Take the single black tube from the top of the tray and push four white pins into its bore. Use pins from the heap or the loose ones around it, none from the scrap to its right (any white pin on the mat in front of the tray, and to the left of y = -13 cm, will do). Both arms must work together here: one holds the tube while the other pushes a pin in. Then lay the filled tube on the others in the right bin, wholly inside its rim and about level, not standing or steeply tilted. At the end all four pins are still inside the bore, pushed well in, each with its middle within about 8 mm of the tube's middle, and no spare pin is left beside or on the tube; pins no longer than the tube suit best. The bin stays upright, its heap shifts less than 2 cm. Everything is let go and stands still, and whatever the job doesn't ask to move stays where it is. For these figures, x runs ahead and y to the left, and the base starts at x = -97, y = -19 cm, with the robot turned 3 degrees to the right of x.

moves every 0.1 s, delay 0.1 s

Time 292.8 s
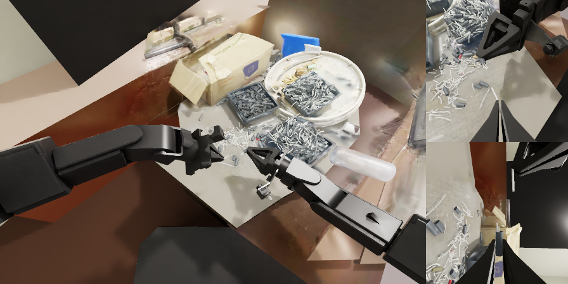C560 R526625314419507558497400508008e615589239 L508620303576565509512500401002e401571272

L515503502
L510502502
L509502503
L510503503
L511503504
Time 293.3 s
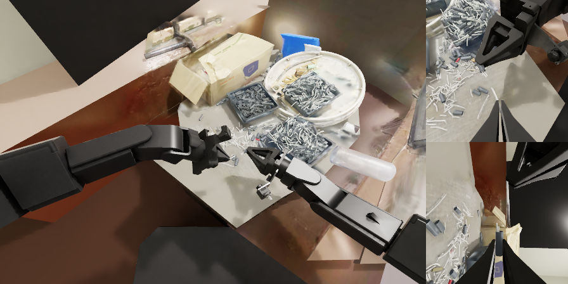C560 R526625314419507558497400508008e615589239 L512622304576564508511499401002e405573274

L510503503
L507502502
L505501501
L504499500
L504499500
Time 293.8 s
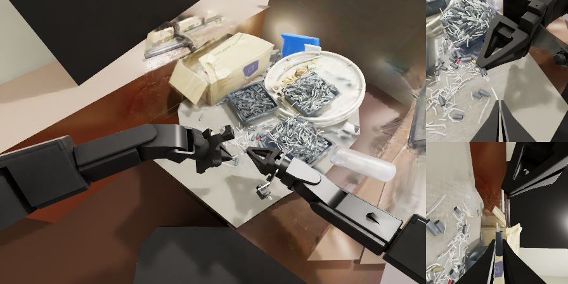C560 R526625314419507558497400508008e615589239 L514623305576565508511499401002e407574275

L505499500
L505499500
L504499500
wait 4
L501502502
L503503504
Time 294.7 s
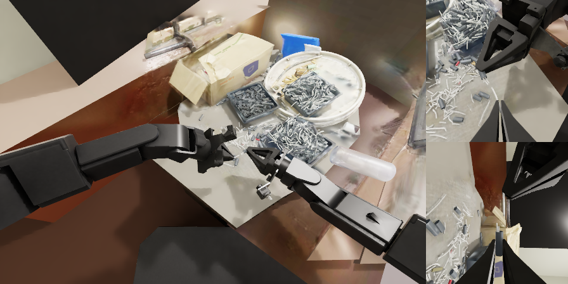C560 R526625314419507558497400508008e615589239 L515623306576564508511500401002e408574276

L503503505
L505502505
L505502504
L505501502
L502501500
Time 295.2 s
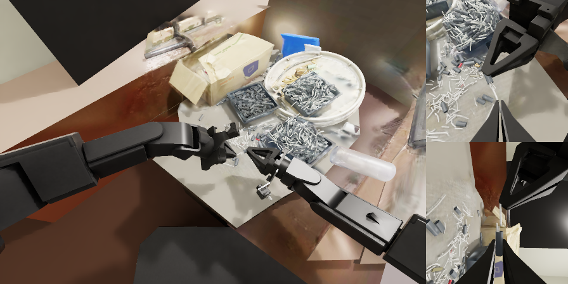C560 R526625314419507558497400508008e615589239 L517624308576564509511500401002e410575277

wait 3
L500501499
L502501500
L502501500
L503501500
L503500500
L503500501
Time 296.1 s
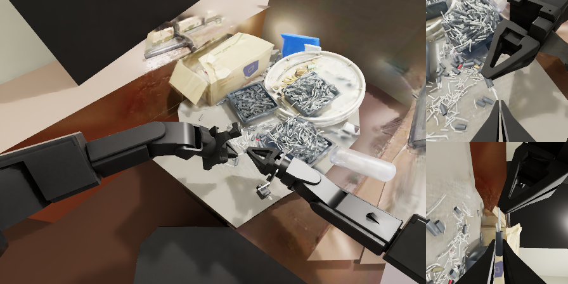C560 R526625314419507558497400508008e615589239 L518624308576564508511500401002e411575278

L504500502
L504500503
L506500504
L507500504
L509499504
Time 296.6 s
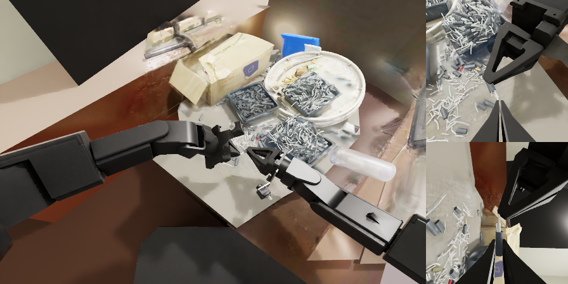C560 R526625314419508558497400508008e615588239 L520624309576564509511500401002e413575279

L509499503
L510498503
L510498502
L508499501
L507499500
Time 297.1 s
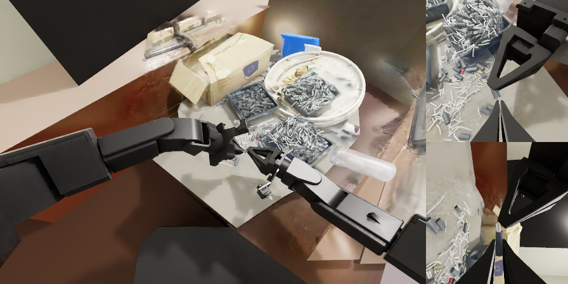C560 R527626315419508559496400508008e616588239 L522625311576565509511500401002e416576280

R498498500 L505499499
R498498500 L504499499
R498498499 L504498499
R498498499 L504499499
R498498500 L503499499
R498498500 L503499498
R498498499 L503499498
R498499499 L502499498
R498498499 L502499498
R498498499 L502499498
R498498499 L502499498
R498498500 L501500498
R498498500 L501500499
R498499499 L501500499500501500514
R498499499 L501500499500501500508
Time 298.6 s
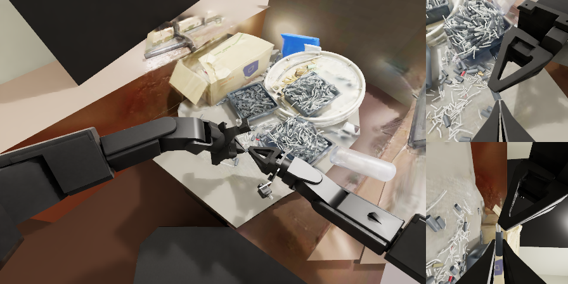C560 R527625315420508559496400508008e616588239 L524624312576565509511500401004e417576281

hold
hold
hold
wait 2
L488499495499497502500
L478497490499495504500
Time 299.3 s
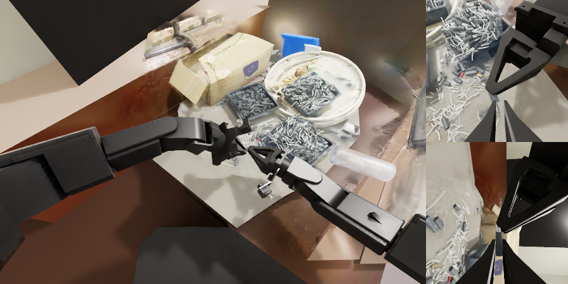C560 R527625315420508559496400508008e616588239 L524624311576565508511500401009e416576281

L472499488498492507500
R502504501 L470504488497490509500
R508506504499502498500 L477509490496488512500
R509506503499502497500 L483511493495487514500
R508506502499502497500 L490510494496487513495
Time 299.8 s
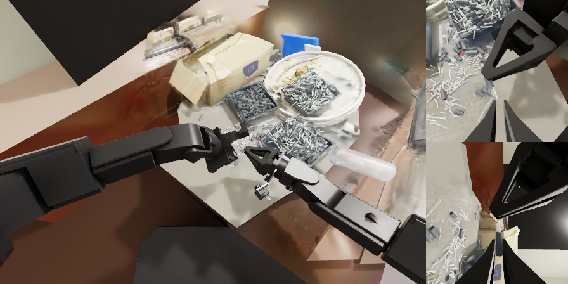C560 R524624314418506557498400508008e615589239 L517626307562577516527498404009e414578277

R506504501 L496509495496488512495
R505503501 L499509495496488511500
R504503500 L498510499497488511500
R503502500 L497508498497493507500
L499505500498498503500
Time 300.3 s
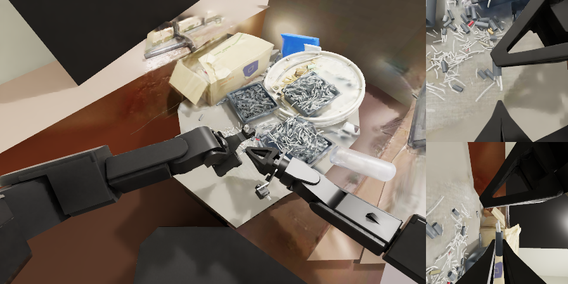C560 R525624314419507558497400508008e615589239 L516629307541589521547499412000e420583276

L496505504499498502500
L497505507500498502500
L498505508500498502500
L497504508500498503500
L494503507501498503500
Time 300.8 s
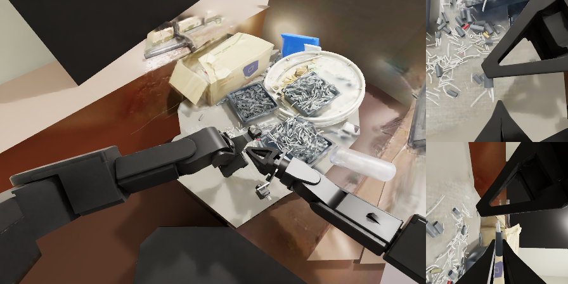C560 R526625314419508558497400508008e615588239 L519630306540589520547498412000e424584277

L493502507
L491502506
L491502506
L491502506
L491502506
L492502505
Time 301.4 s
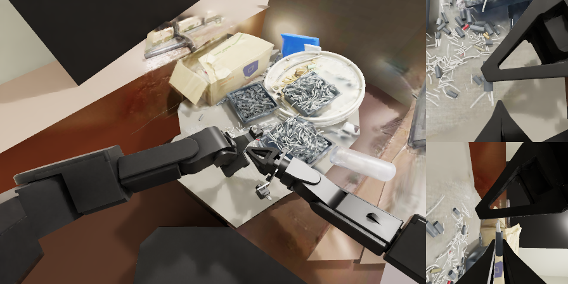C560 R526625314419508558497400508008e615588239 L519630307540590520548499412000e425584277

L493501505
L495501503
L495501503
L495502502
L496501501
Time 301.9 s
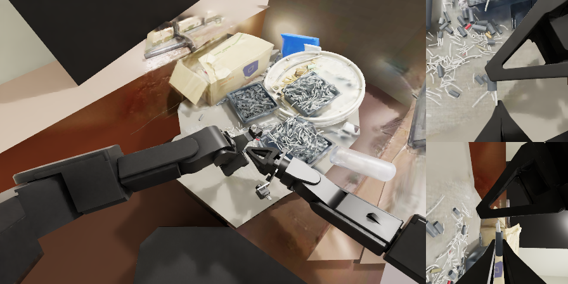C560 R526625314419508558497400508008e615588239 L519630307539590521548500412000e424584277

hold
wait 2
L502500501
L503500503
L505500504
L507499504
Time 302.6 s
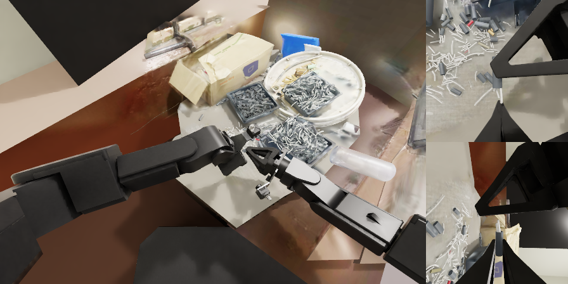C560 R526625314419508558497400508008e615588239 L517631308538590521549500413000e424584278

L509499503
L512498502
L513497500
L512497499
L509497498
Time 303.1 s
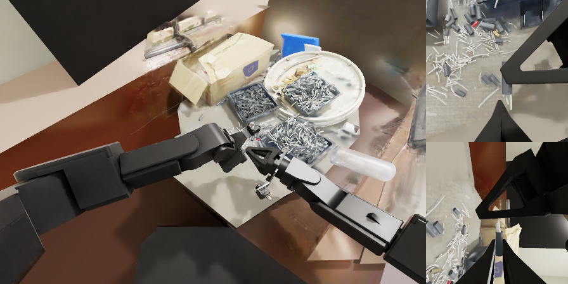C560 R526625314419508558497400508008e615588239 L518632310536590522550501413000e425583279

L509497498
L510497498
L510497498
L507498498
L504498499
L503499499
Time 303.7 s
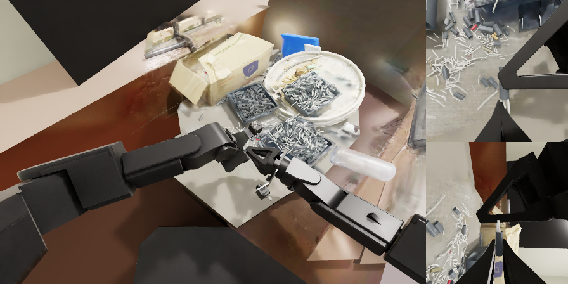C560 R526625314419508558497400508008e616588239 L519631311537590522549501413000e426584279

L503499499
L503499498
L502499499
L502499499
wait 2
L497500497
L492500496
L489502494
L487502492
L488503490
L489507489
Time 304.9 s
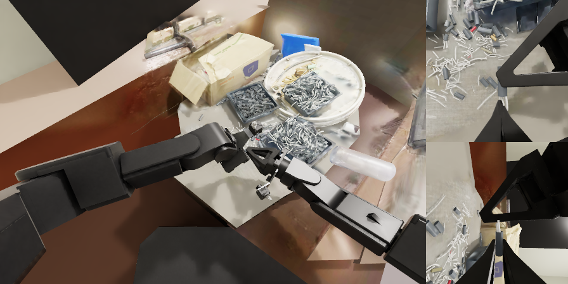C560 R526625314419508558496400509008e616588239 L519630310538590522549501413000e425583279

L492507492
L495506497
L496505502
L496505504
L498504503
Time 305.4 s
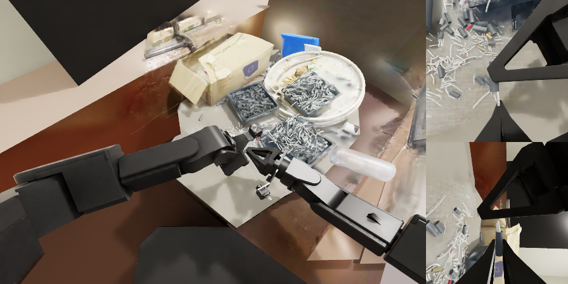C560 R526625314419508558496400509008e616588239 L519630308539590521548500412000e425584278

L497504503
L496503502
L495503503
L496503502
L495503502
L495503502
L496503502
L496502501
L496502501
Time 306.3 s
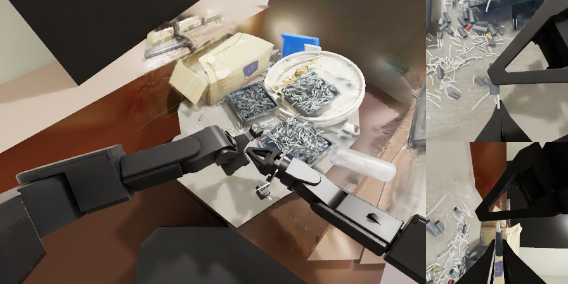C560 R526625314419508559496400509008e616588239 L520631308539590521548500413000e426584278

L497501500
L497501500
hold
L501500500
L503500501
L505500502
L505500504
L508499504
L510498504
L508498502
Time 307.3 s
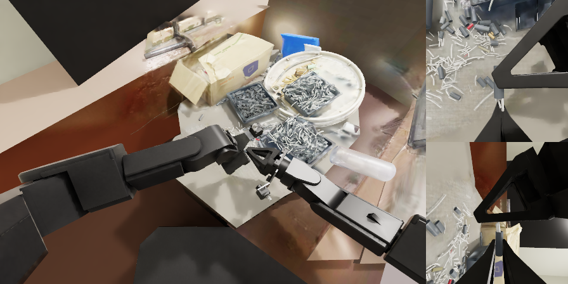C560 R526625314419508559496400509008e616588239 L520632309538590521549500413000e426584278

L506498501
L504498500
L504498500
L504498500
L503498501
L502499501
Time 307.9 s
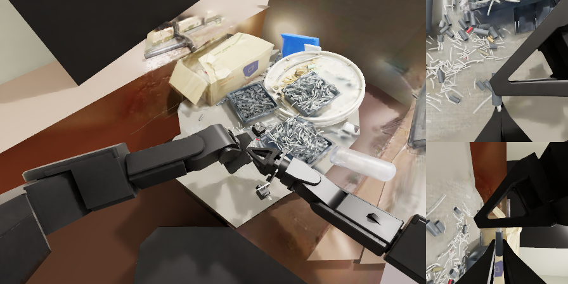C560 R526625314419508559496400509008e616588239 L521632310538590521549500413000e428584279

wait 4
L502500500
L503500501
L503500502
L503500503
L501500502
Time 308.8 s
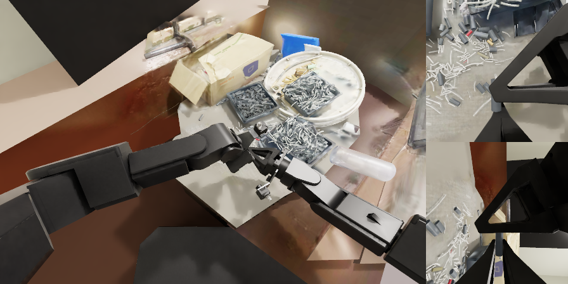C560 R526625314419508559496400509008e616588239 L523631310538590521549500413000e429584279

L501500502
hold
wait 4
R512493506495503498500 L488499494
R524487512490506495500 L476498487
R520482509495504496500 L477499487
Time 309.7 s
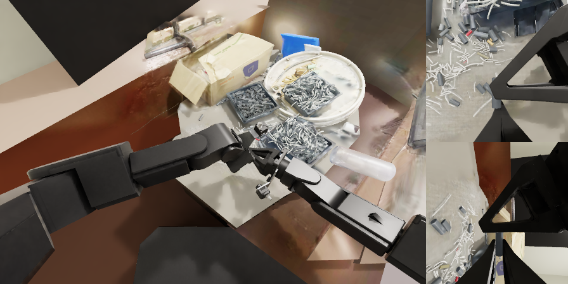C560 R528627314421515560494402517008e617587239 L522631310538590521548500412000e428584279

R516479511497504498500 L471499484
R510485510492506498500 L470492480
R508484508494505498500 L468490480
R513482510494506498500 L466489482
R514485510491507497500 L468484482
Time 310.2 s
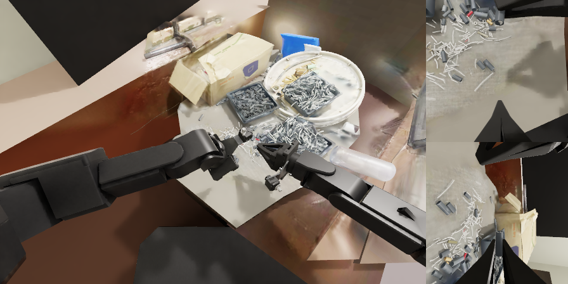C560 R535623317428529563491406533008e623581239 L511628303538590521548501412000e417582275

R511484508493505497500 L470484482
R512481509492506497500 L480492487
R516483510488509497500 L491498492
R517480511488509496500 L495501495
R517480512489508496500 L494502495
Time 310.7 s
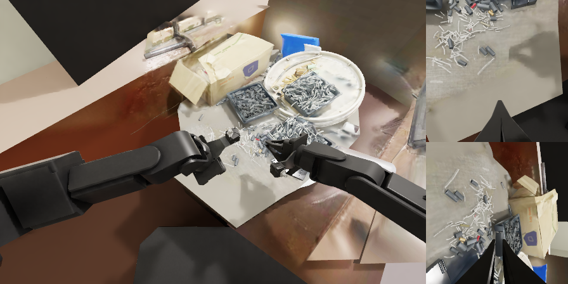C560 R541622318439550562491418557008e627576241 L504623300538590522548502412000e409579271

R516481513489508496500 L494502495
R518484512488509496500 L494502495
R519485514488509497500 L494502497
R521487514487509497500 L496500500
R527490517487510498500
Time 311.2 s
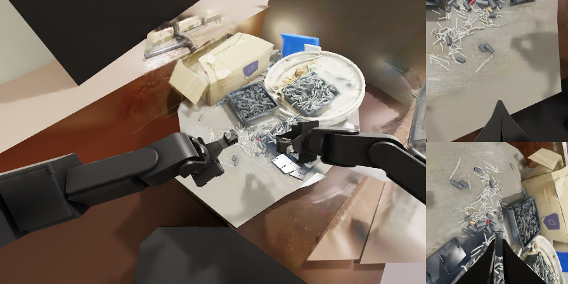C560 R548617320451569553496438578008e629572246 L502623299538590522548501412000e408579270

R533493520487511500500
R536497519486511500500
R537499519486512499500
R534500519485512500500
R532502517485511500500
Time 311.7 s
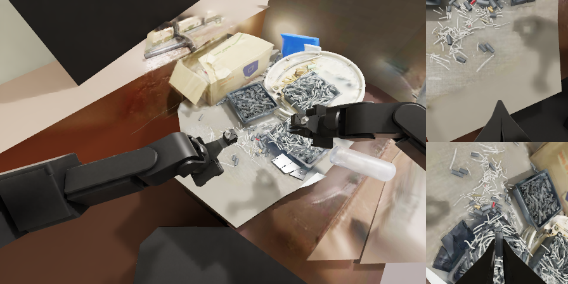C560 R559616325457581539510462592008e630568251 L502623299538590522548501412000e408579270

R533502518485511500500
R530503516484511500500
R530506516485511500500e497494514
R526511512486510500500
R516515508491508500500
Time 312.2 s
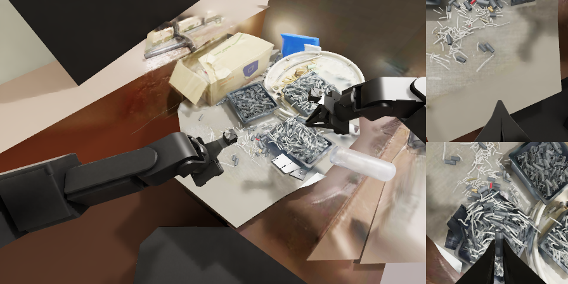C560 R572617331460589522527488595008e630564257 L502623299538590522548501413000e408579270

R503515506496503501500
R496515501
R498514500498500500500
R499508499
R499509499
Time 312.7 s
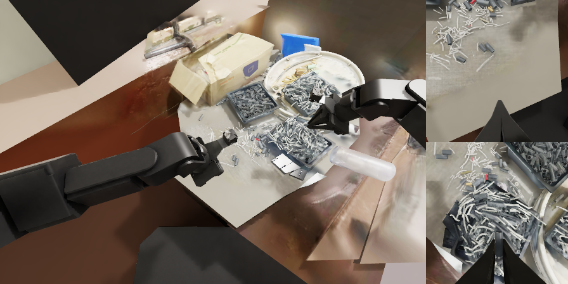C560 R575622332460590519532494594008e628565258 L502623299538590522548501413000e408579270

R498510499
R497510498
R497510498
R498512498
R498512497
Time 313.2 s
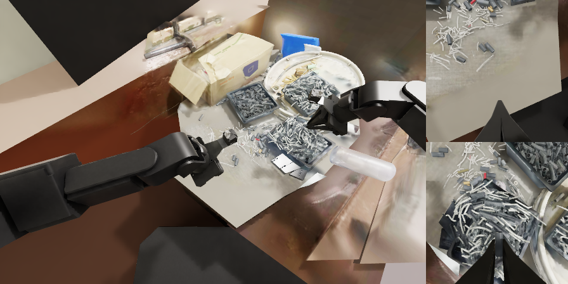C560 R575623333460589520532493594008e628565259 L502623299538590522548501413000e408579270

R497510496
R497508495
R498507495
R498507495
R498507495
R498506496
R498504498
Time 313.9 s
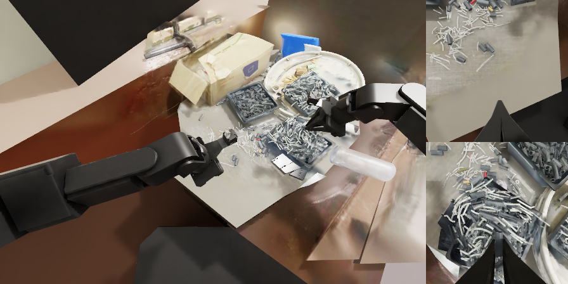C560 R575625333460590519532494594008e627566259 L502623299538590522548501413000e408579270

R498504498
R498504498
R498504498
R498503498
R498503498
R498503498
R498503498
R499503498
R498503498
R499503498499500500514
R499503498499500500511
R498503497499500500507
R498503497
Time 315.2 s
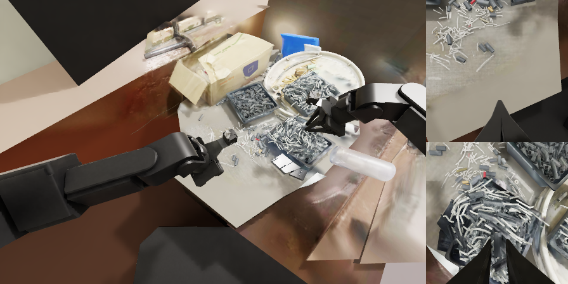C560 R575625333460590520533494594017e627566259 L502623299538590522548501413000e408579270

R498503497
R498503497
R500491498
R502480500
R511468500
R520457502
R536450502505500498500
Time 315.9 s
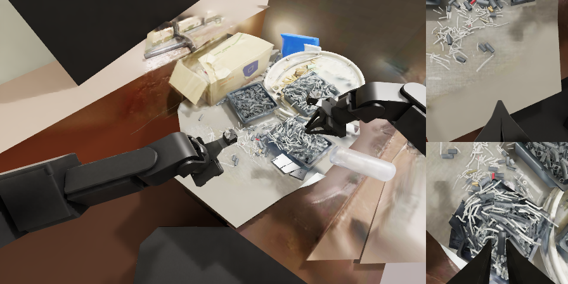C560 R574622330459590514532500595017e628565259 L502623299538590522548501413000e408579270

R543449501505501498500
R529463503505501499500
R515476507505501499500
R502482509504500500500
R500483509504500500500
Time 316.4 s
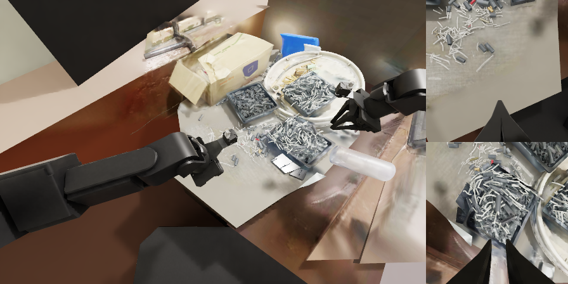C560 R586613327461591514532499595017e635556254 L502623299538590521548501413000e408579270

R500483509504500500500
R500483509504500501500
R501487507503500501500
R503493504
R502496502
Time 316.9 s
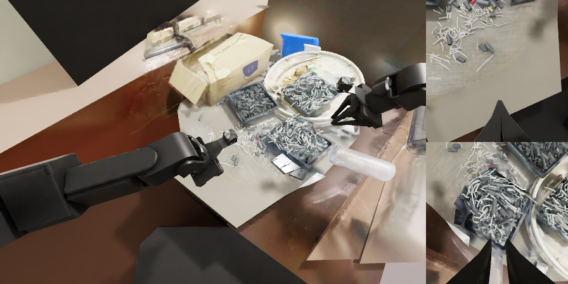C560 R585610329461591516532497595017e635555255 L502623299538590521548501413000e408579270

R501497501
R501498501
R502498501
R502499500
hold
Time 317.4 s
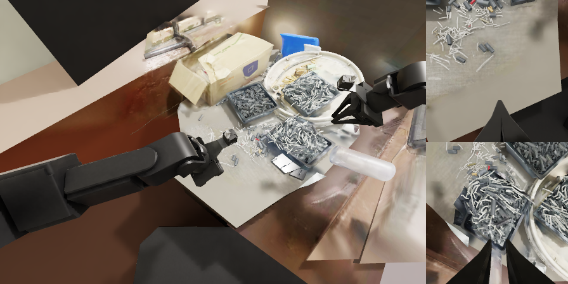C560 R585609329460590517532496595017e635555255 L502623299538590521548501413000e408579270

hold
hold
hold
hold
hold
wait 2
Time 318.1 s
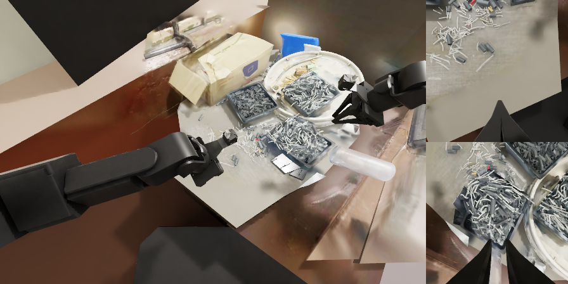C560 R586609329461590517532496595017e635555255 L502623299538590521548501413000e408579270

hold
hold
hold
hold
hold
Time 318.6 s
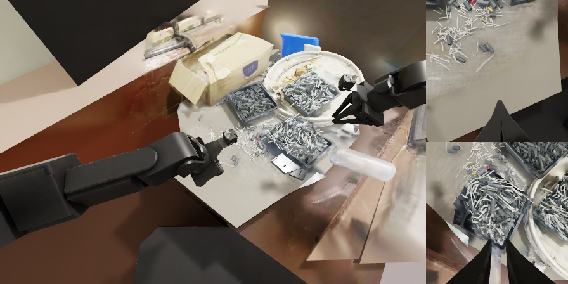C560 R586609329461590517532496595017e635555255 L502623299538590521548501413000e408579270

hold
hold
hold
hold
hold
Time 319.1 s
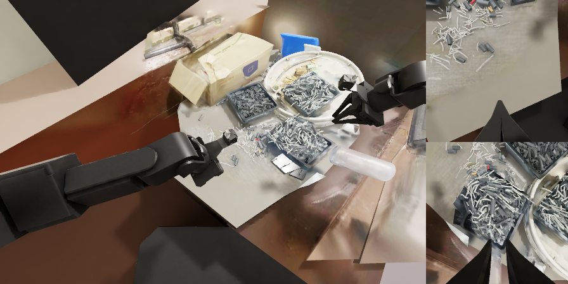C560 R586609329461590517532496595017e635555255 L502623299538590521548501413000e408579270

done
